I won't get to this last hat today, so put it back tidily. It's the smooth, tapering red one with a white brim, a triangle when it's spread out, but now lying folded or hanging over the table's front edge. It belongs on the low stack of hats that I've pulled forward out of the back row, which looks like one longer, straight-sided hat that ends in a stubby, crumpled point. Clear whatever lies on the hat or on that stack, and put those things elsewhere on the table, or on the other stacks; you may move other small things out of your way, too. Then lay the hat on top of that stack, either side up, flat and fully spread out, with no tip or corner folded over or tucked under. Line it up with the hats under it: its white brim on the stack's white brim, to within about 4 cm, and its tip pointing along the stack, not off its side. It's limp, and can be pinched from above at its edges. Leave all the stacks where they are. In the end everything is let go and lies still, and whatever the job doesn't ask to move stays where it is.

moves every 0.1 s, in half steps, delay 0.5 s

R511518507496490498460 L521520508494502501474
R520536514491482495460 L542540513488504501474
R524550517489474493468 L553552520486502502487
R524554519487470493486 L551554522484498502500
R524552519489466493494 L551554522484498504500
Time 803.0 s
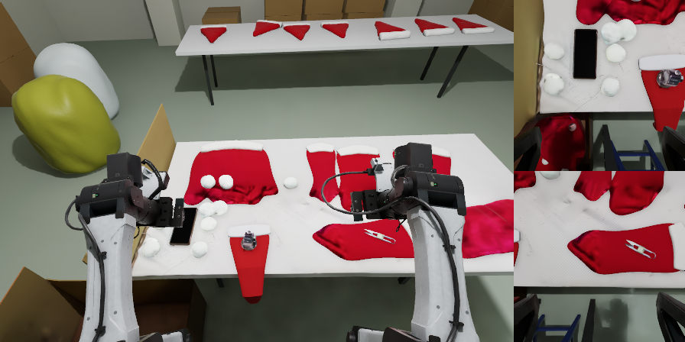C546 R570637347500587549600499502098 L435638345500588547600499500098

R524550519489466495500 L549552522486496504500
R524552519489464495500 L549554522486496504500
R525552521489464495500 L549554524486496504500
R522552519489466495500 L549554524486498504500
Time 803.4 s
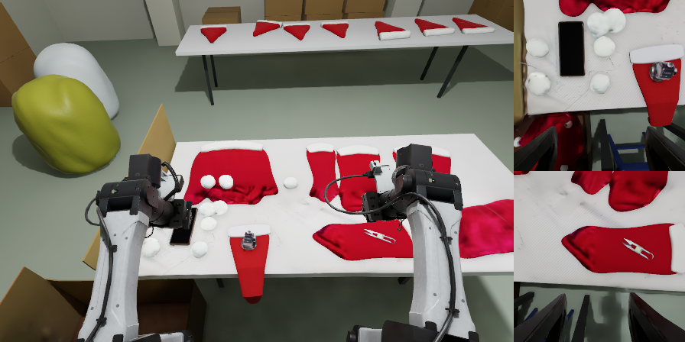C546 R573643349499590544600497509049 L443645347503591541600499494072

R524554519489466495500 L551556524484498504500
R526554519489466495500 L553556522484498504500
R526552517489466495500 L553554524486498504500
R526554517489466495500 L555554524486500504500
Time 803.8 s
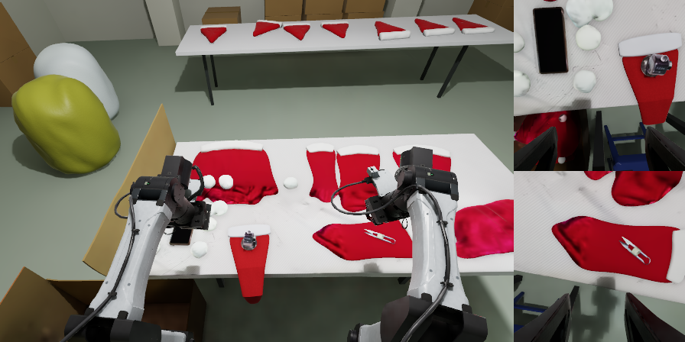C546 R577650351497592538597494522046 L451653350504594533600499492072

R526554519489466495500 L555554524486500504500
R528554517489468493500 L555550526488500503500
R530554517489468493500 L558546529490500503500
R534552516489468491500 L563540535492500501500
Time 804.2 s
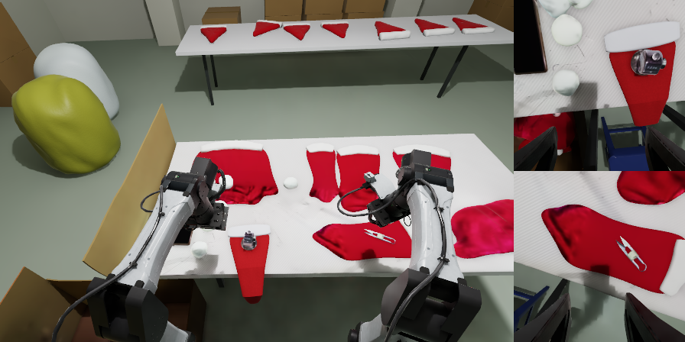C546 R582659355495595530592493539046 L462664353503598521599499490072

R534552516489468491500 L563536539494502501500
R537550520489468491500 L565536539494502499500
R539546522491468491500 L569538538494502497500
R541540523493468489500 L569538536494502497500
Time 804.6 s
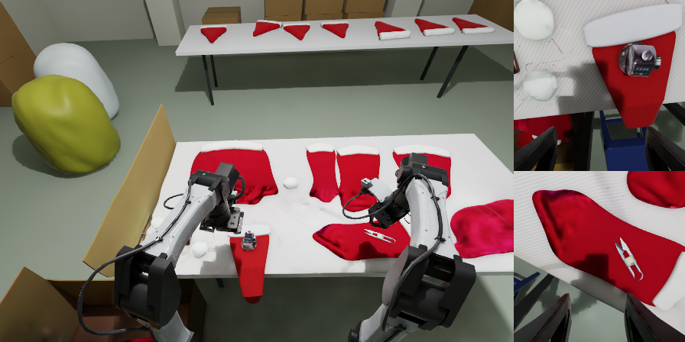C546 R586668358493597522584494554046 L471676355501600509599501488072

R546540527493466489500 L550522528
R546540527493468489500 L530504519
R544538527495470489500 L518488516505498495500
R532522518497480492500 L516484518505498495500
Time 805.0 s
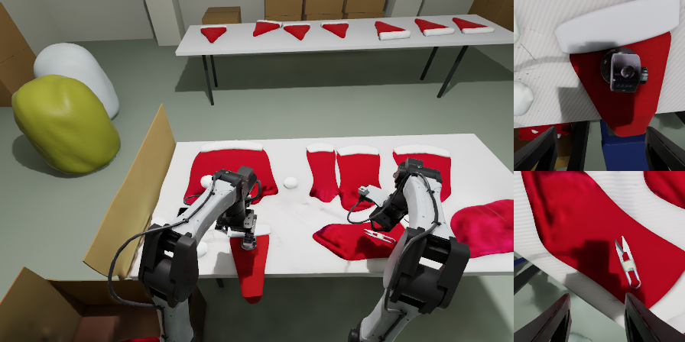C546 R590677359492599514576497565046 L479684358498600502599502485072

R528514517499482492500 L516486516505498495500
R528510519501484492500 L516488514505500495500
R528514519499486494500 L511494507
R526514517499488494500 L508498503
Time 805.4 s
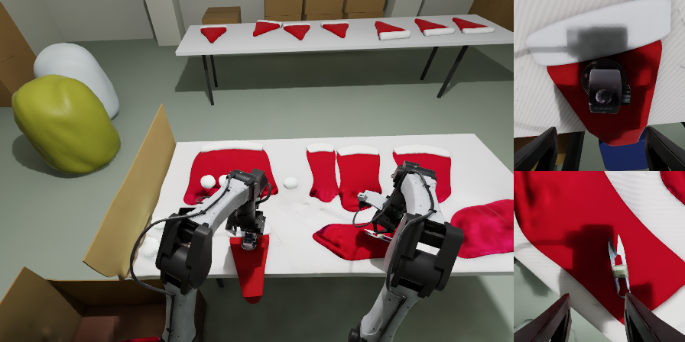C546 R595687363494600504562500578046 L485690360497600496599503484072

R524512515499490494500 L504498503
R522510515500490496500
R522510515500490496500
R522510515500490496500
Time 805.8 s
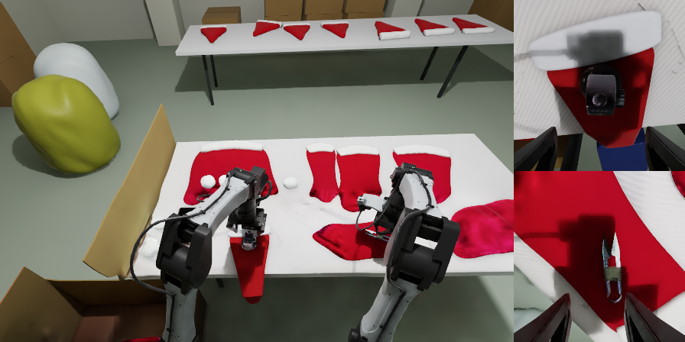C546 R598691364497600501554501584046 L487689362498600498599502485072

R520506512500494496500
R517502510
R515498508
R515496508
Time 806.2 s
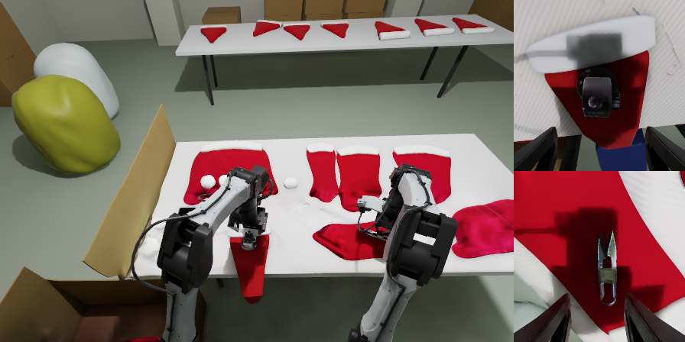C546 R599693365498600499550502587046 L487689362499600499599501485072

R513496509
R513496510
R511498507
R506500503
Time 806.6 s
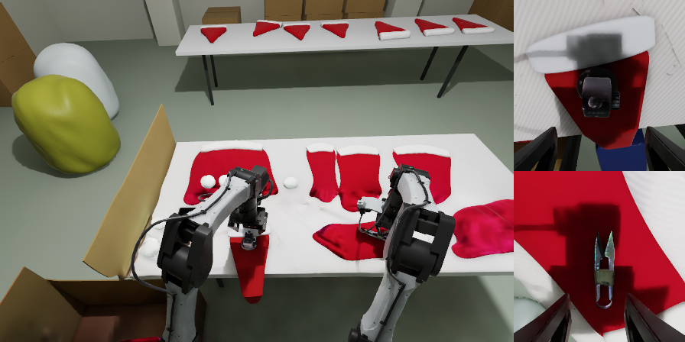C546 R600695366499600497546503589046 L488688362499600499599501485072

hold
hold
hold
R500504500 L500506500
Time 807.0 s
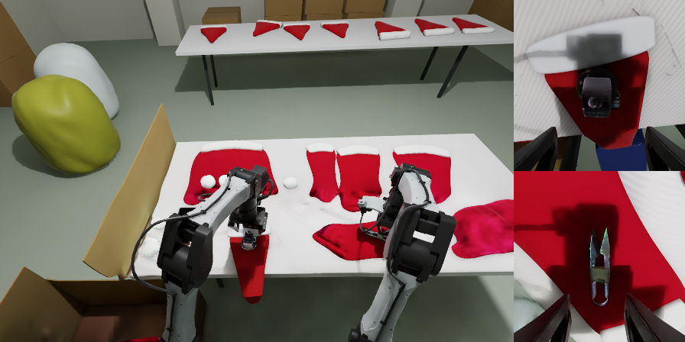C546 R602695367499600498546502589046 L488688362499600499599501485072

R500510500 L500512500
R500512498 L500516498
R497516494 L500522498
R497518490 L497528494
R497522488 L495530491
R494526485 L494534485494500503500
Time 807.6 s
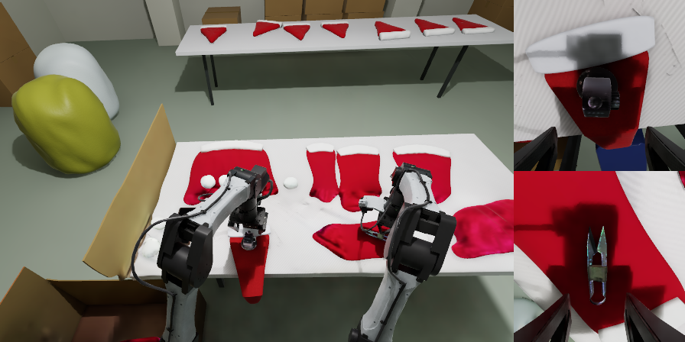C546 R602695367500600499546501589046 L488688363499600499599501485072

R494528483494500503500 L494536485494500503500
R492528481494500503500 L492534485492500503500
R492528481494500503500 L494532485492500503500
R492526483494500503500 L494534487494500503500
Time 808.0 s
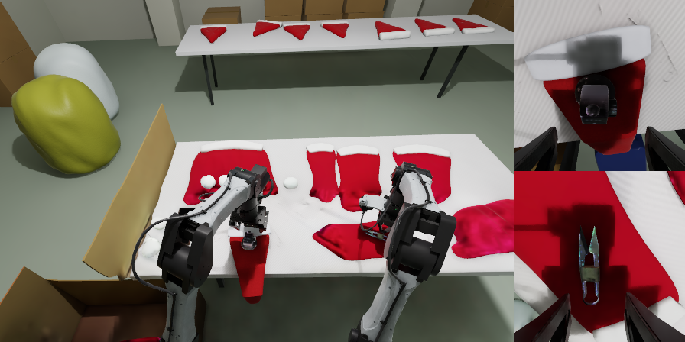C546 R603695369501600501546499589046 L488689364500600501599500485072

R492522483494500503500 L492534485494500503500
R492524485494500503500 L492534483492500503500
R492526483494500503500 L492534483492500503500
R492526483492500503500 L494534485494500503500
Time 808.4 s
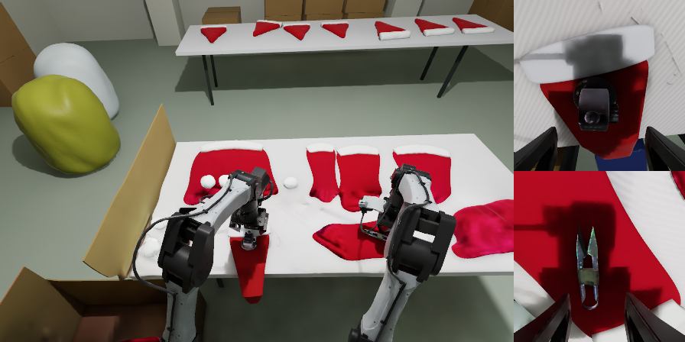C546 R603697369501600501546498589046 L488692364500600501599500485072

R492528483493500505500 L492534485494500503500
R492528483494500503500 L492536483494500503500
R492526483494500503500 L492534483494500503500
R490526481492500503500 L492534483492500503500
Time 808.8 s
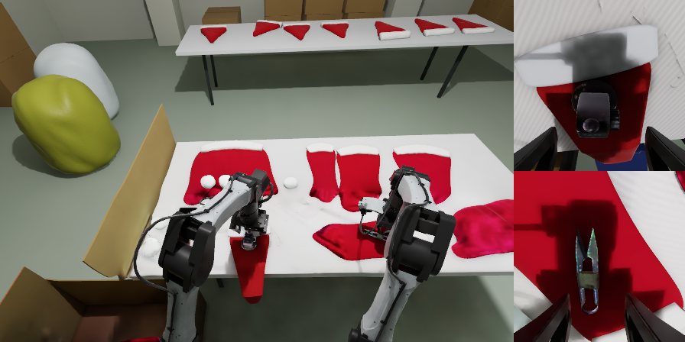C546 R603698369501600502546498589046 L488694364500600501599500485072

R490524483494500503500 L492534485492500503500
R490526483494500503500 L492534485494500503500
R490528483493500505500 L492534483494500503500
R490528483493500505500 L492534481494500503500
